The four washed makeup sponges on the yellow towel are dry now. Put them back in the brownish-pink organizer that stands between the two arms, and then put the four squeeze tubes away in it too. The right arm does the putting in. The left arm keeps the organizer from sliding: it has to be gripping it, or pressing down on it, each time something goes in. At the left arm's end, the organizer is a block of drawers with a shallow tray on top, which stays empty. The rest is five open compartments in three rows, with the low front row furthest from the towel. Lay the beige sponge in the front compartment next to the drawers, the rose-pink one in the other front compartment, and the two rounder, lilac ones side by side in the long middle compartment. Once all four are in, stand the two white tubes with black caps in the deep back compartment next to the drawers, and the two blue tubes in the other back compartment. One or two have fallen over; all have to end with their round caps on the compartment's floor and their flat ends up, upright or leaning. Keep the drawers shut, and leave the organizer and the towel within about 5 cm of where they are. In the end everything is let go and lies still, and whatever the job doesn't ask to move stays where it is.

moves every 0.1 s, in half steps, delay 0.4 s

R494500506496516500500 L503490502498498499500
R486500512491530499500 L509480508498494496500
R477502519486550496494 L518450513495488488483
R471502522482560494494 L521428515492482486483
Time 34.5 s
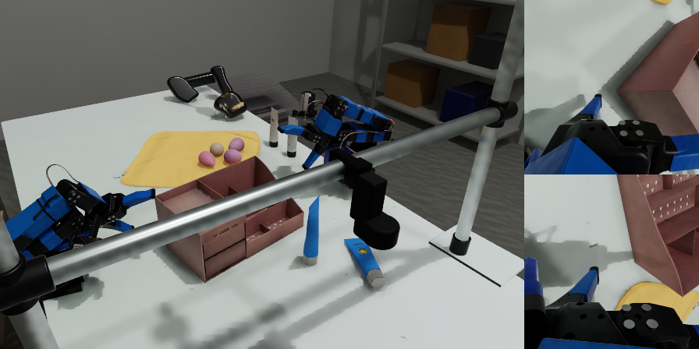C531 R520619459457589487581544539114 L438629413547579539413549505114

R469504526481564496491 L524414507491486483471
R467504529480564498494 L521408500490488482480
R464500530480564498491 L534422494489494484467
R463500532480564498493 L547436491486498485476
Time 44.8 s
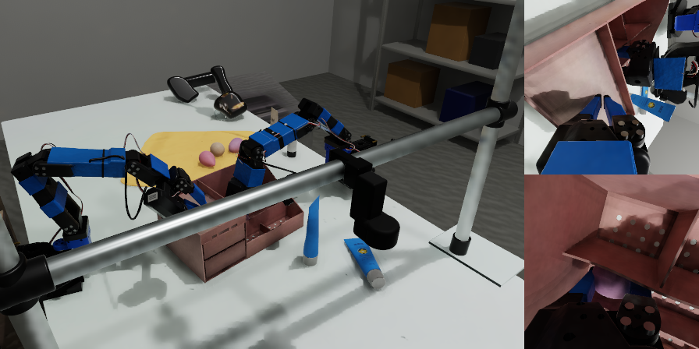C531 R486633423477596484450474417035 L474613410568570520432571481006

R498480496499500502510 L491516499497500510500
R499464497498500503500 L492518498497500510500
R498436499495500509500 L493516500498500508500
R497416501491500511500 L491518499497500510500
R494414518494504510500 L491518499497500510500
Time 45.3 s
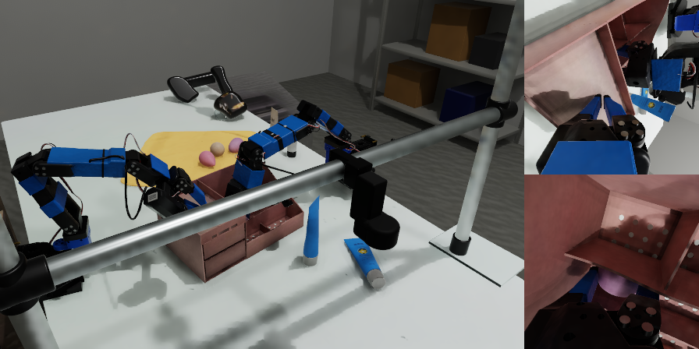C531 R486634422478596484450474417045 L474613410568570520432571481006

R494422538496510507500 L493518500498500508500
R491426567500512507500 L494516499498500508500
R491434594506514506500 L491518499497500510500
R495460615513506505508 L491518499497500510500
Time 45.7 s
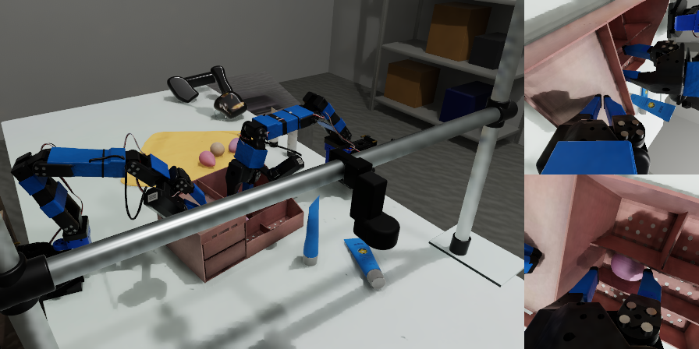C531 R486621423474594481451469418046 L474613410568570520432571481006

R495480622517498507508 L493518500498500508500
R495504627522492506510 L491518499497500510500
R492518625524486507506 L491518499497500510500
R496530625525486501506 L491520499497500510500
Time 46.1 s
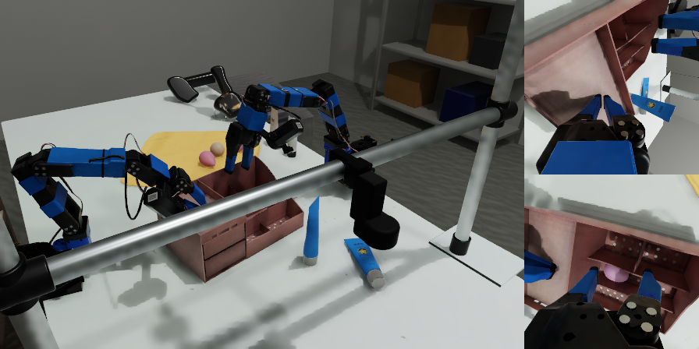C531 R485607437468593484446468422048 L474613410568570520432571481006

R497530624525488501500 L491518499497500510500
R497532624522492499500 L492520498497500510500
R498534622519496495500 L493518500498500508500
R499536620518496492500 L491520499497500510500
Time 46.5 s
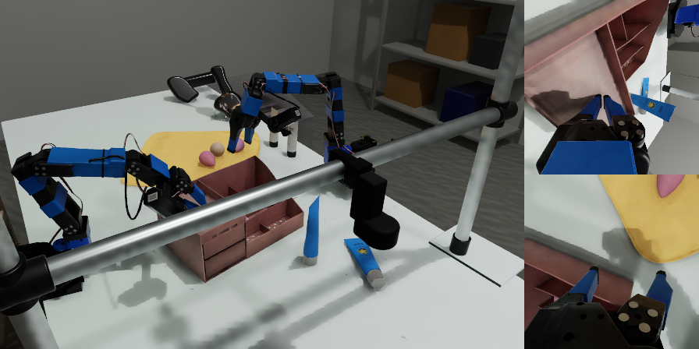C531 R483609463466594497455481413058 L474613410568570520432571481006

R494532621517496494500 L492520498497500510500
R496528602513496494500 L492520498497500510500
R499522581510496494500 L491520499497500510500
R499512553506498497500 L491520499497500510500
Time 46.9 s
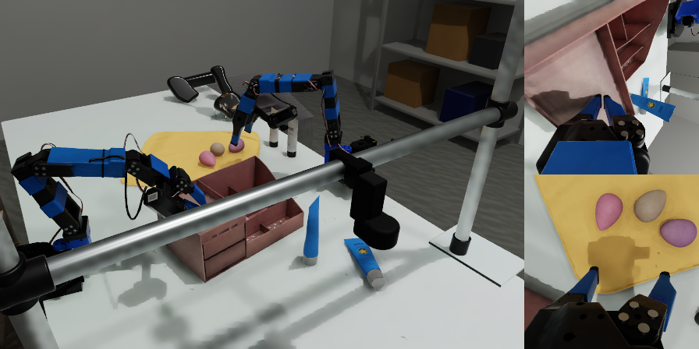C531 R483616488468594509461496408061 L474613410568570520432571481006

R503508534 L491520499497500510500
R502500517 L491520499497500510500
R502498508 L491520499497500510500
R502498504 L492520498497500510500
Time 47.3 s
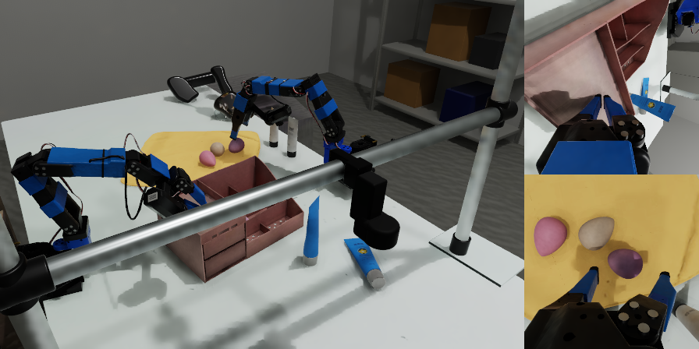C531 R481622507469594517464506407061 L474613410568570520432571481006

L491520499497500510500
R502500504 L491518499497500510500
L491520499497500510500
L493518500498500508500
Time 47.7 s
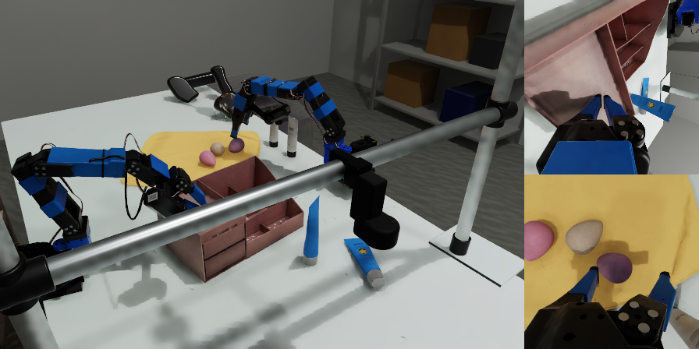C531 R481622510470594518464507407061 L474613410568570520432571481006

L493518500498500508500
L491520499497500510500
L491518499497500510500
R497514501 L491518499497500510500
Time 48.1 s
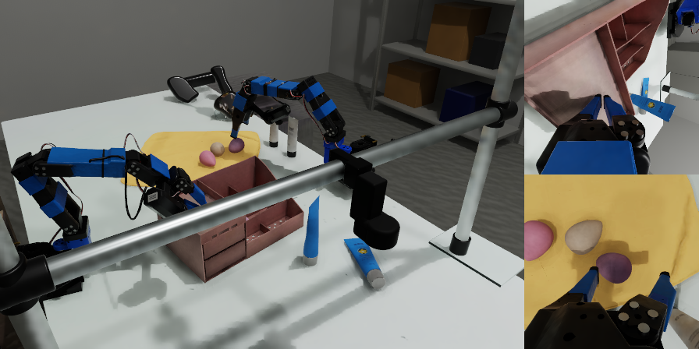C531 R481622510470594518464507407061 L474613410568570520432571481006

R494530503 L491518499497500510500
R494546503 L491518499497500510500
R491552507 L491518499497500510500
R492540505 L492518498497500510500
R494526503 L491518499497500510500
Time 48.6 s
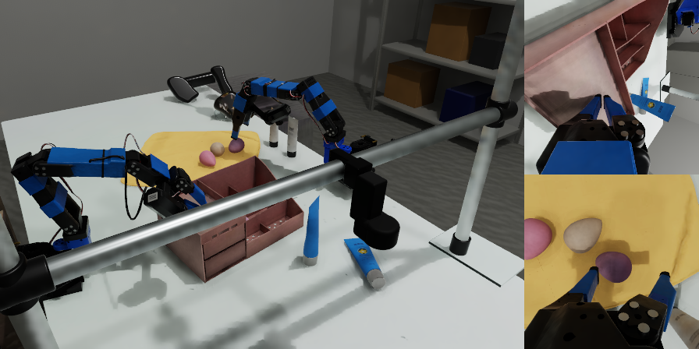C531 R481624510472594518464507407061 L474613410568570520432571481006

R496510502502498501460 L491516499497500510500
R499502502502498501460 L491518499497500510500
R497498501501500503463 L491518499497500510500
R497498501501500503476 L491516499497500510500
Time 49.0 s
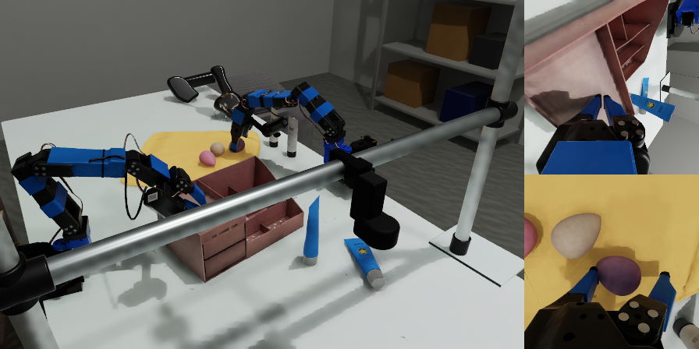C531 R480633510473595517465506407061 L474613410568570520432571481006

R497498501501500503476 L492516498497500510500
R497500501501500503476 L491516499497500510500
L491516499497500510500
L491516499497500510500
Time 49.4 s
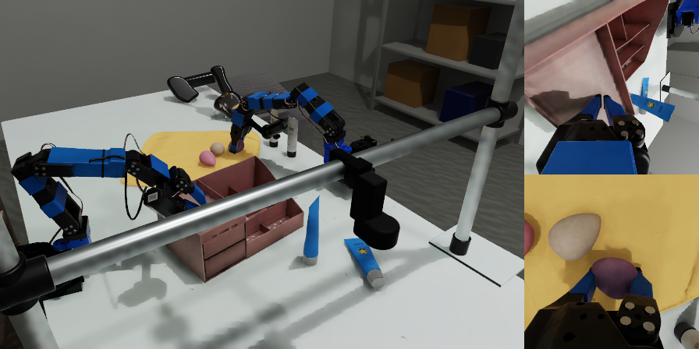C531 R480634511473595517465507406037 L474613410568570520432571481006

L491518499498500511500
L491516499497500510500
L491516499497500510500
L492516498497500510500
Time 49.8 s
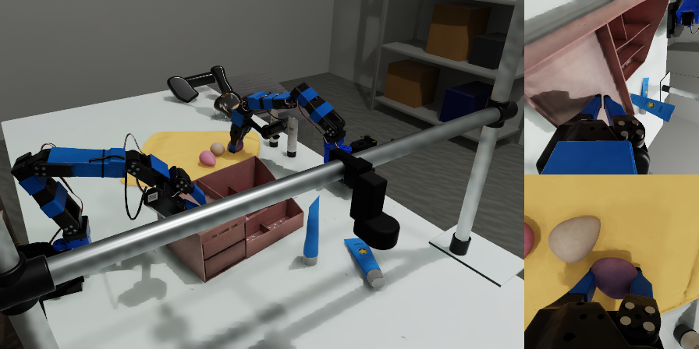C531 R479634511471594518465507406037 L474613410568570520432571481006

L491516499497500510500
L491516499497500510500
R502482501 L491516499497500510500
R504466500 L491516499497500510500
R519446499500504500490 L491516499497500510500
R536442498499506497490 L491516499497500510500
R538442478497510501490 L491516499497500510500
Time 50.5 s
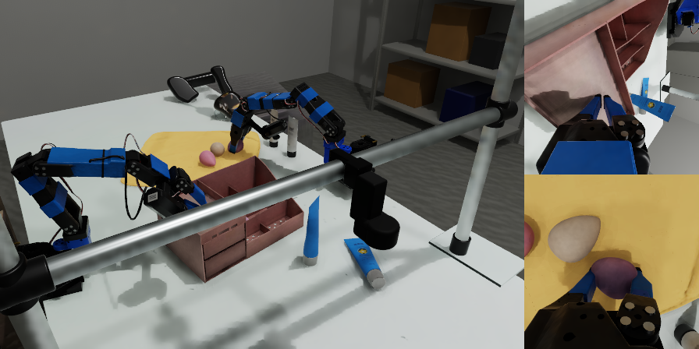C531 R479634511471594518465507407037 L474613410568570520432571481006

R535450453492514502490 L491516499497500510500
R530450420485520505490 L491516499497500510500
R526448392481522505490 L491516499497500510500
R518450383479518504490 L491518499497500510500
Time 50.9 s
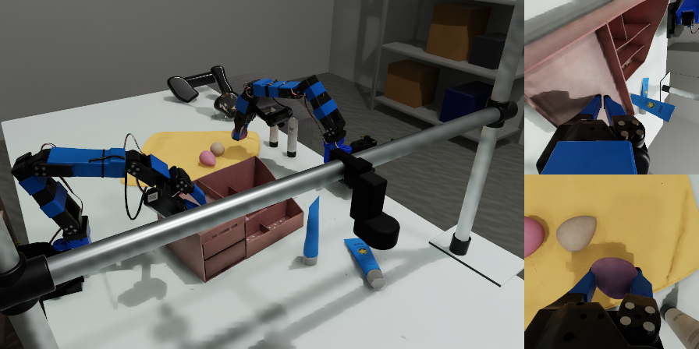C531 R483623510471594519463507407037 L474613410568570520432571481006

R512456382479516504490 L491518499497500510500
R510462376478512501490 L491518499497500510500
R512468377479506500490 L491516499497500510500
R510478376480500498490 L492518498497500510500
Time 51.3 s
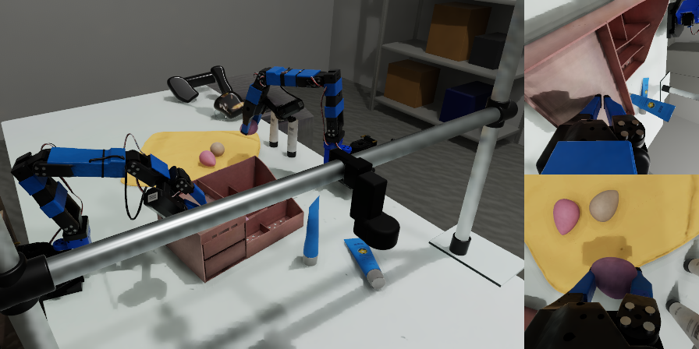C531 R490612493470595513448495415037 L474613410568570520432571481006

R510486376483496497490 L491518499497500510500
R510506381486490496490 L491518499497500510500
R511526386490486494490 L491518499498500511500
R510540399492486493490 L491518499498500511500
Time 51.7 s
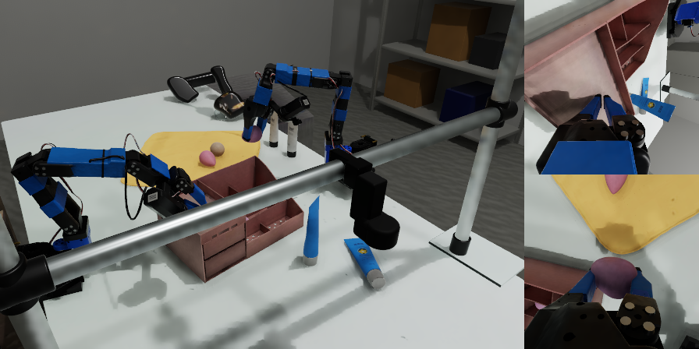C531 R493606468472596500440482422036 L474613410568570520432571481006

R509546410493484496490 L492518498497500510500
R508548435497490498490 L492518498497500510500
R507548456498494496490 L491518499497500510500
R506560478 L491518499497500510500
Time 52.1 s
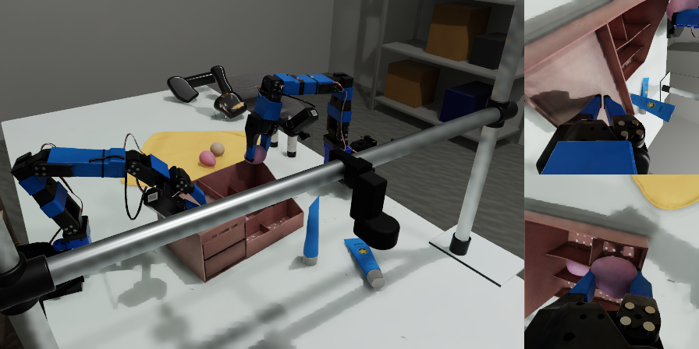C531 R495609444476596489443477421036 L474613410568570520432571481006

R504572493 L491518499497500510500
R504568500 L491518499497500510500
R504562500 L491518499497500510500
R506546501 L491520499497500510500
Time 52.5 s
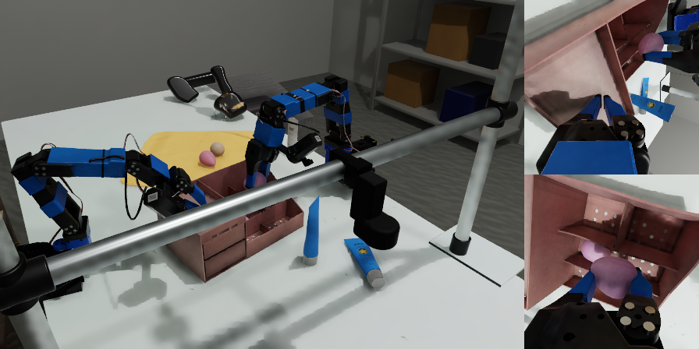C531 R495618432476596484448473419036 L474613410568570520432571481006

R506530501 L491520499497500510500
R503514499 L491518499497500510500
R503506499 L491518499498500511500
R503504499 L491520499497500510500
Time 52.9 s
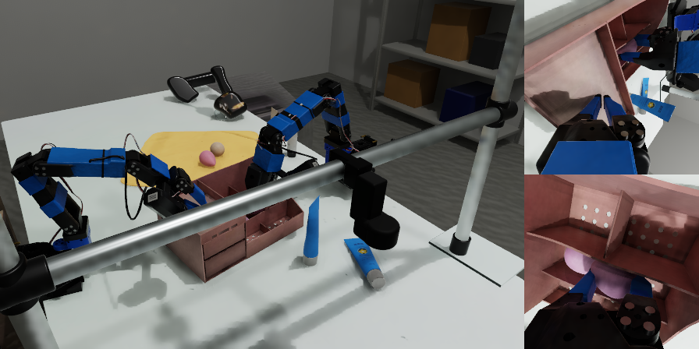C531 R495631431477596484448474419036 L474613410568570520432571481006

L491518499497500510500
L491518499497500510500
L491520499497500510500
L491520499497500510500
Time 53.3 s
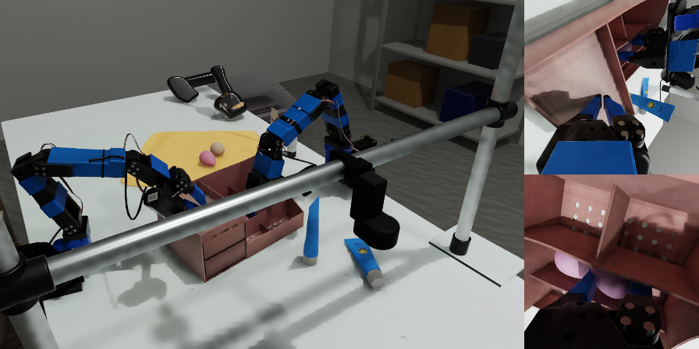C531 R495633431477596484448474419036 L474613410568570520432571481006

L491520499497500510500
L491520499497500510500
L491518499497500510500
R498498496500498500514 L491518499497500510500
R496498495500498500512 L491520499497500510500
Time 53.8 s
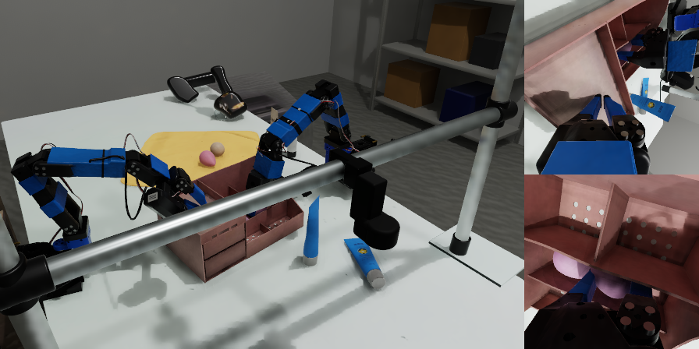C531 R496634431478596484448475419036 L474613410568570520432571481006

R498482496500500500509 L491518499497500510500
R498464496 L491518499497500510500
R497432498 L491520499497500510500
R495408497497498505500 L491518499497500510500
R497390498498480511500 L491518499497500510500
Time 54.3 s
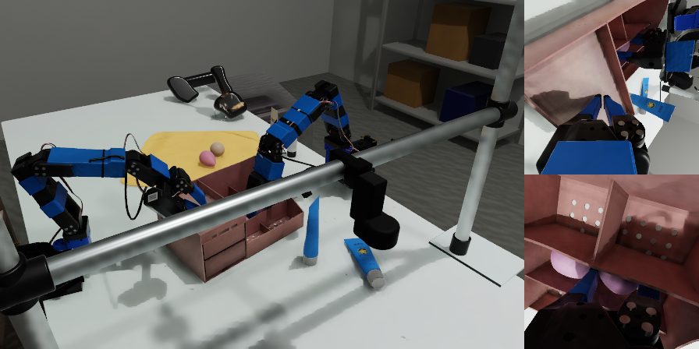C531 R496634431479597485448476418046 L474613410568570520432571481006

R503382502503462515500 L491520499497500510500
R504388516505450519500 L491520499497500510500
R503400530507444523500 L491518499497500510500
R500418544512444523500 L491518499497500510500
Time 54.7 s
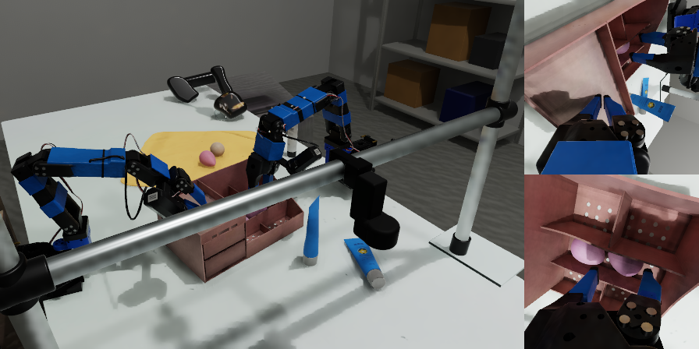C531 R496620431480597485449477417046 L474613410568570520432571481006

R498432555515444525500 L491518499497500510500
R493454570521446524505 L491520499498500511500
R491468583525448524505 L491518499497500510500
R488490600533452519505 L491518499497500510500
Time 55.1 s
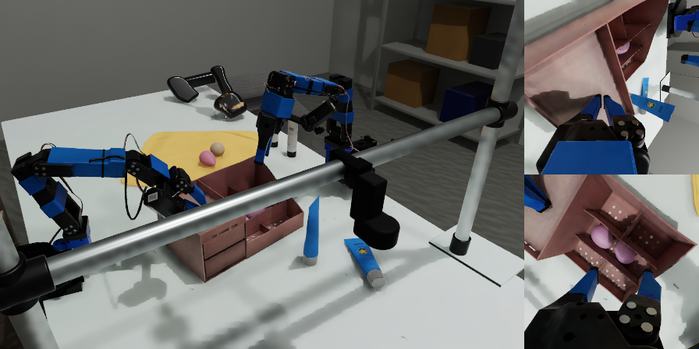C531 R498600435475595483488480403046 L474613410568570520432571481006

R486508610539456516500 L491518499497500510500
R481524614542458511500 L491520499497500510500
R475530613543458509500 L491518499497500510500
R472538602542458504500 L491520499498500511500
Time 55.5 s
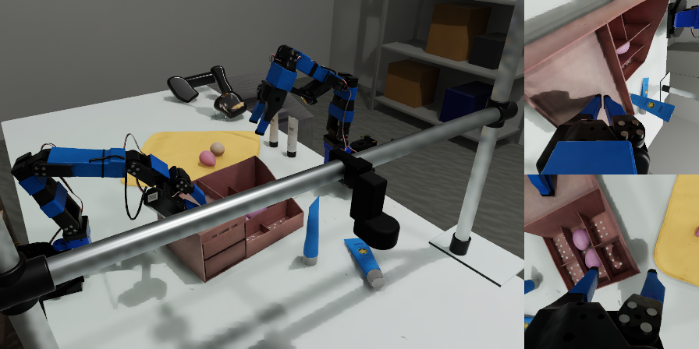C531 R496591450465593487533499405051 L474613410568570520432571481006

R473542593540456498500 L491518499497500510500
R471548585539452493500 L491518499497500510500
R469548577537452492500 L491518499497500510500
R467550569536450491500 L491518499497500510500
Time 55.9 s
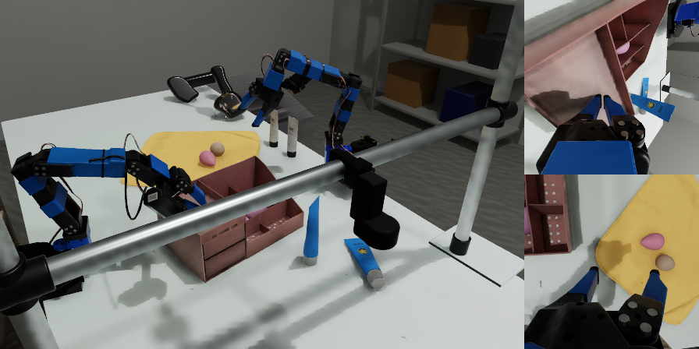C531 R491596473459591503562531428052 L474613410568570520432571481006

R466548566536450491500 L491518499497500510500
R464546562535448492500 L491518499497500510500
R463548559535448492500 L491518499497500510500
R465544551530454492500 L491518499497500510500
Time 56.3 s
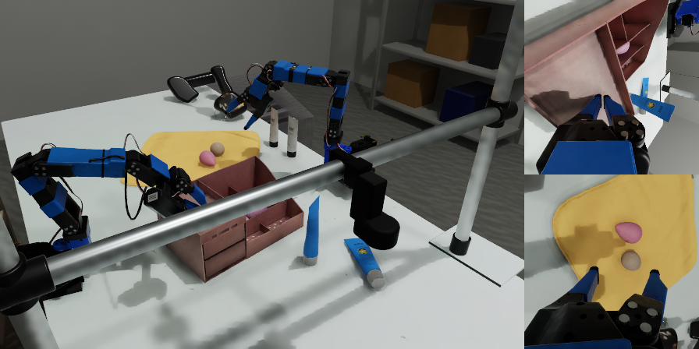C531 R484606489459590514584543468052 L474613410568570520432571481006

R469538545526458492500 L491518499497500510500
R476524532519470495500 L491518499497500510500
R485514521513482498500 L491518499497500510500
R495504513505492499500 L492518498497500510500
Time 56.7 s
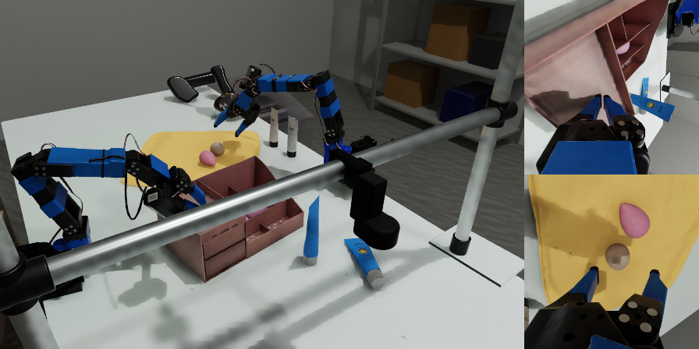C531 R476617501459589519591539514052 L474613410568570520432571481006

R499500509 L492518498497500510500
R500494507 L491518499497500510500
R500496507 L491518499497500510500
R501498505 L491518499497500510500
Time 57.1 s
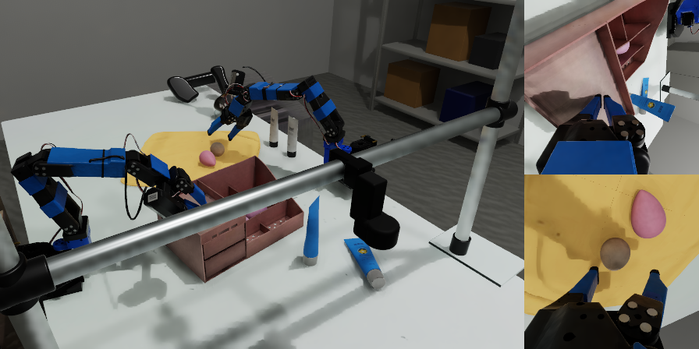C531 R471622506457588521587533536052 L474613410568570520432571481006

R501498505 L491518499497500510500
R501496503 L491518499497500510500
R501496503 L491518499497500510500
L491518499497500510500
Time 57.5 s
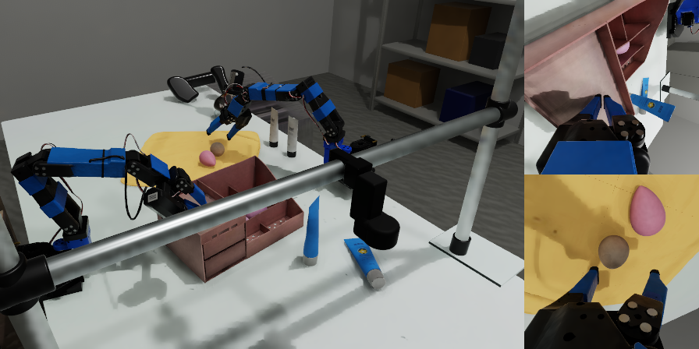C531 R471622506457587522587534536052 L474613410568570520432571481006

L492518498497500510500
R495514501 L491518499497500510500
R492530505 L491518499498500511500
R490546506 L491518499497500510500
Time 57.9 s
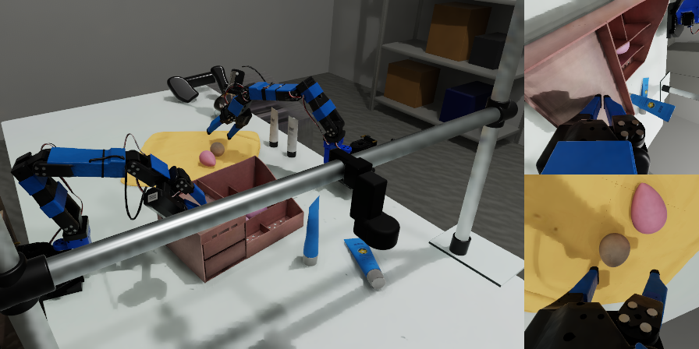C531 R471622507456587523587534537052 L474613410568570520432571481006

R484550507 L491518499497500510500
R489538507 L491518499497500510500
R494526503 L491518499497500510500
R495510501501500503460 L492518498497500510500
R497504501501500503460 L491518499497500510500
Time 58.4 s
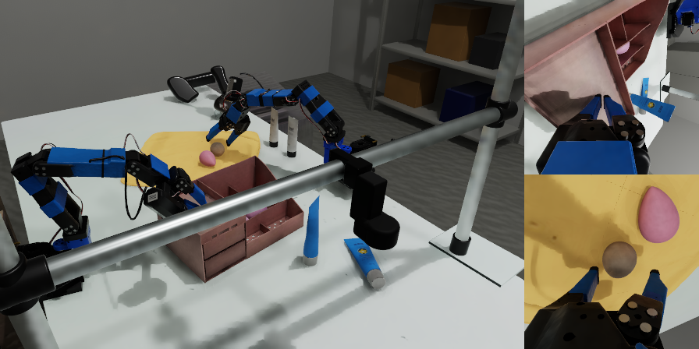C531 R470629508458588522587533536052 L474613410568570520432571481006

R499502502502500501471 L491518499497500510500
R498500499500500500485 L491518499497500510500
R500500500500500500485 L491518499497500510500
R500502500500500500485 L491518499497500510500
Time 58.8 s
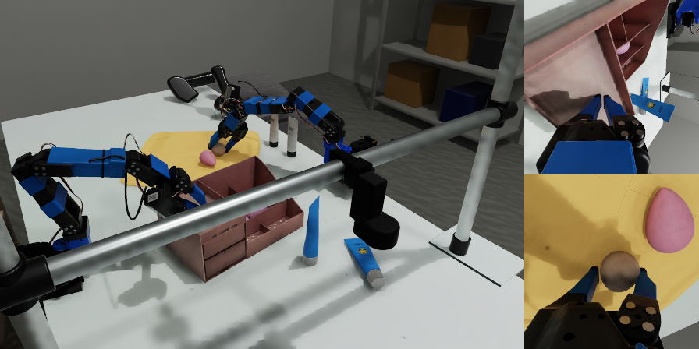C531 R468633508458588522587533536035 L474613410568570520432571481006

L491518499497500510500
L491518499497500510500
L491518499497500510500
L492518498497500510500
L491518499497500510500
L491518499497500510500
L491518499497500510500
L491518499497500510500
L491518499497500510500
R499482497 L491520499497500510500
R499462495502498501490 L491520499497500510500
R501424475505482499490 L491518499497500510500
R504392454510466494490 L491518499497500510500
R510394424510454492490 L491518499497500510500
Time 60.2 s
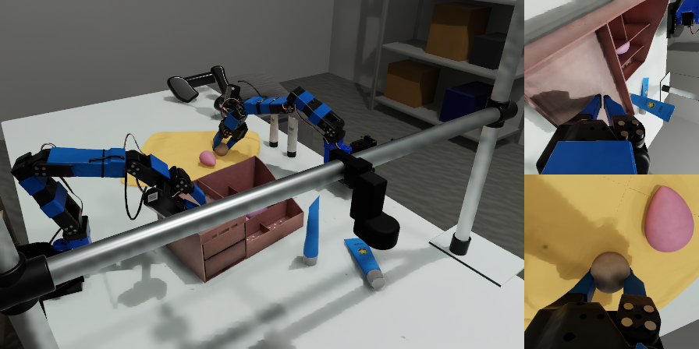C531 R468633509457588522587533537028 L474613410568570520432571481006

R517408403511448490490 L491518499497500510500
R526430385510442492490 L491520499497500510500
R528450377509440493490 L491518499497500510500
R532470370507436492490 L491518499497500510500
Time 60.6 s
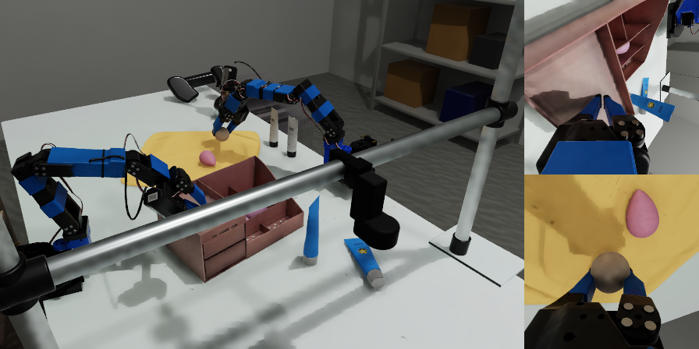C531 R469617503457588520581528551028 L474613410568570520432571481006

R533478369508434495490 L491518499497500510500
R537488366505432496490 L492518498497500510500
R536496368506432497490 L491518499497500510500
R538504372506430497490 L491518499498500511500
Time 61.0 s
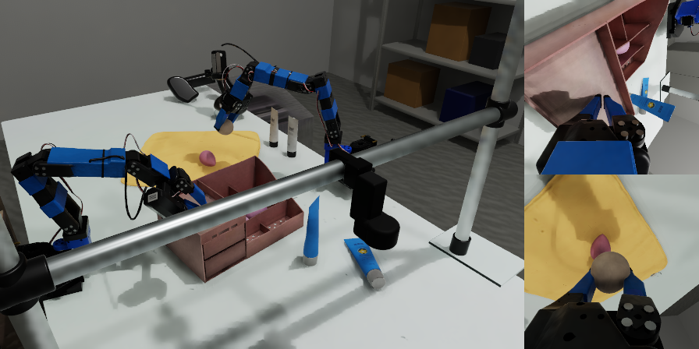C531 R474604479457590507554520582028 L474613410568570520432571481006

R540508373508430495490 L491518499497500510500
R541518375509428496490 L491520499497500510500
R540528380511428497490 L491518499497500510500
R538542395511436497490 L492518498497500510500
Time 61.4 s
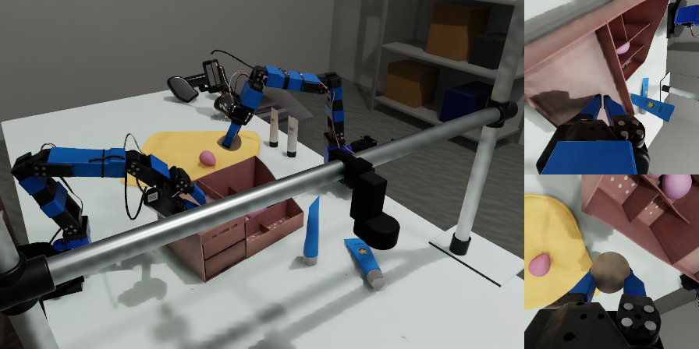C531 R480603452460591491509514599028 L474613410568570520432571481006

R539552407511440497490 L491518499497500510500
R531554432510454499490 L491520499498500511500
R521548448504466500490 L491518499497500510500
R511552474503484499490 L491518499497500510500
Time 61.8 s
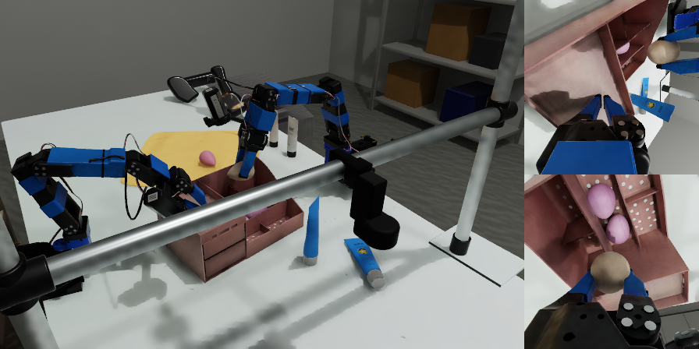C531 R489608427472594480460507591028 L474613410568570520432571481006

R505556487500494500490 L491520499497500510500
R505546499 L491518499497500510500
R506534501 L491518499497500510500
R503514499 L491520499497500510500
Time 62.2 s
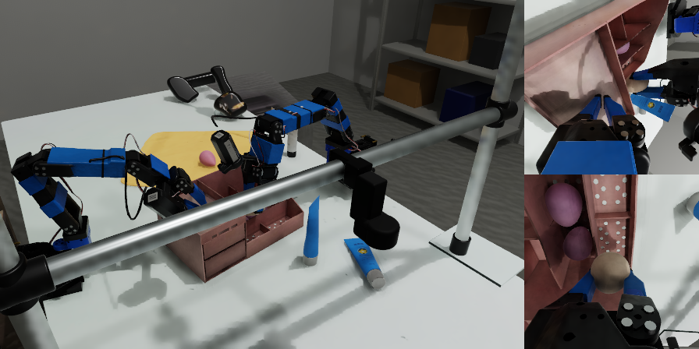C531 R494619414479595479435503576028 L474613410568570520432571481006

R504504498 L491518499497500510500
L491520499498500511500
L491518499497500510500
L491520499497500510500
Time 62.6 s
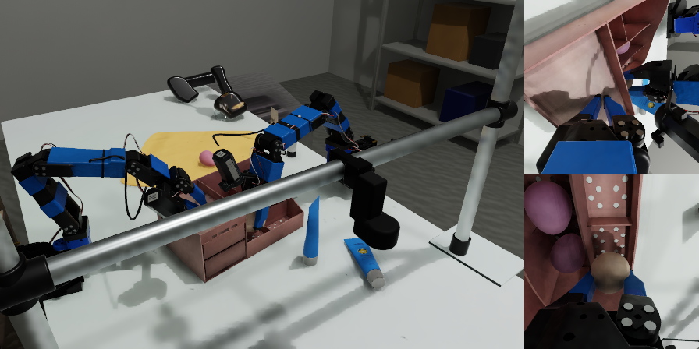C531 R494627413479595478435503576028 L474613410568570520432571481006

L491520499497500510500
L491518499497500510500
L491518499497500510500
L491518499497500510500
R502500501500500500523 L491518499497500510500
R500500500500500500523 L491518499497500510500
R500500500500500500517 L491518499497500510500
L491518499497500510500
L491518499497500510500
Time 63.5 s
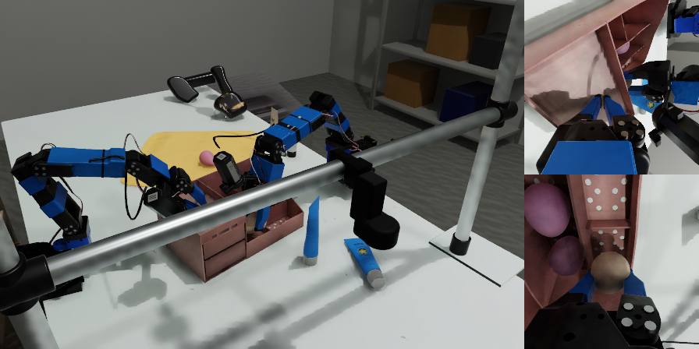C531 R494627413479595479434503575030 L474613410568570520432571481006

L491518499497500510500
L491518499497500510500
R500484500 L491518499497500510500
R500466500 L491520499498500511500
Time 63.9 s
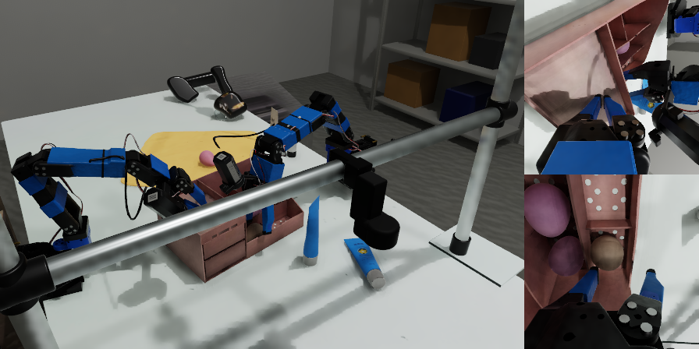C531 R494627413479596479434503575049 L474613410568570520432571481006

R491442511500506500500 L491518499498500511500
R483420518496514502500 L491518499497500510500
R470420543491534504500 L491520499497500510500
R460428567489552503500 L491518499497500510500
R460448595489562503500 L491518499497500510500
R458462610487566506500 L491518499497500510500
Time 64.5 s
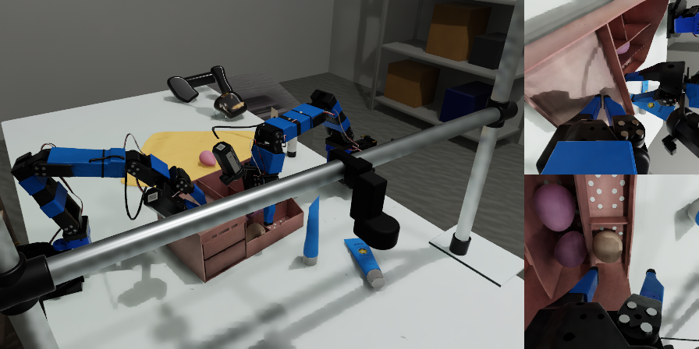C531 R495620414481596480435503576049 L474613410568570520432571481006

R464486625489568507500 L491518499497500510500
R465500626488568512500 L491518499498500511500
R472514627491568511505 L491518499497500510500
R472522627493566512505 L491518499497500510500
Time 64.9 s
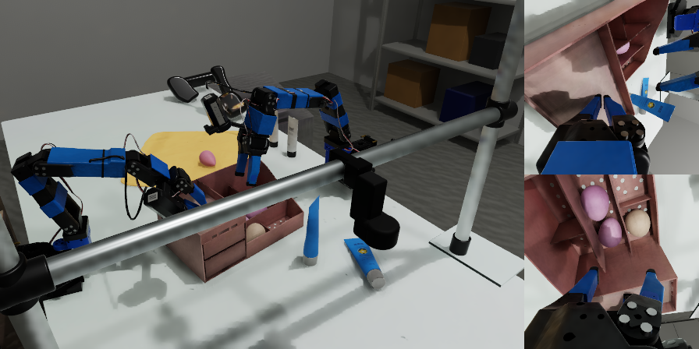C531 R488607429472594482464507593049 L474613410568570520432571481006

R469530623492568509505 L491518499497500510500
R466532621489570507500 L492518498497500510500
R463542618486570504500 L491518499497500510500
R459550613485568503500 L491518499498500511500
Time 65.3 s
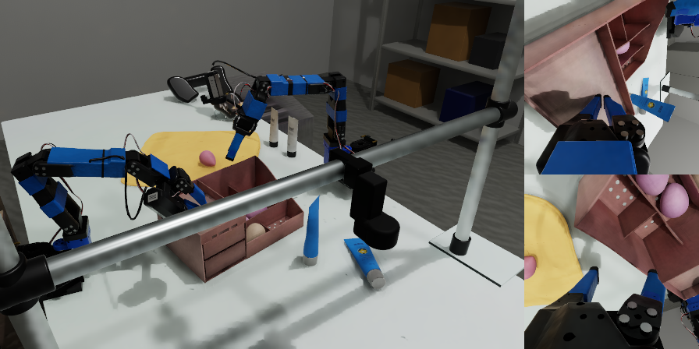C531 R480608454457590492509513599052 L474613410568570520432571481006

R460538592487556506500 L491518499497500510500
R468534574489544503500 L491518499497500510500
R479520548492528502500 L491518499497500510500
R486512531495518501500 L491518499497500510500
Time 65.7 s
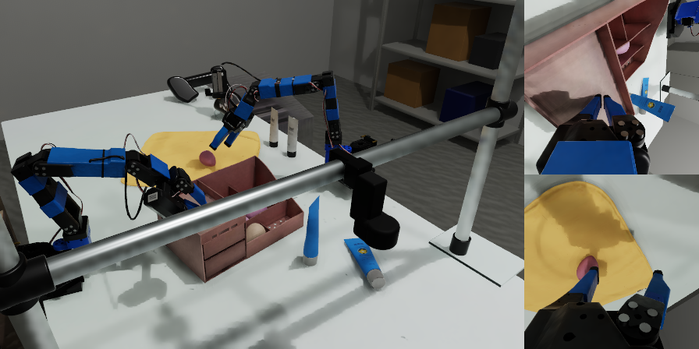C531 R473615479453588507553522582055 L474613410568570520432571481006

R495506516497510501500 L491518499497500510500
R499502509497506501500 L492518498498500511500
R501500505 L491518499497500510500
R501500505 L491518499497500510500
